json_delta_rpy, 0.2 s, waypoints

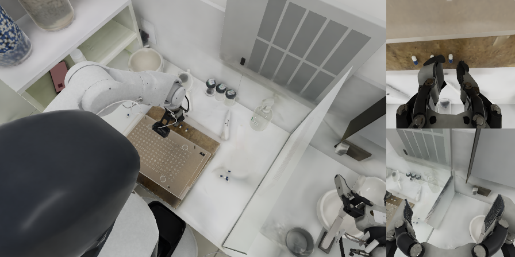R 460 -438 474, 88 39 -26, 40 -92 -3, 120. L 479 155 47, 0 0 -100, 0 100 0, 18. Camera 143 -190 999, 33 24 -91, 59 -81 0

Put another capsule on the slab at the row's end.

{"left": {"position": {"x": 0.5, "y": 28.7, "z": 16.9}, "rotation": {"roll": -0.1, "pitch": -0.1, "yaw": 2.8}, "grip": 0.16}}
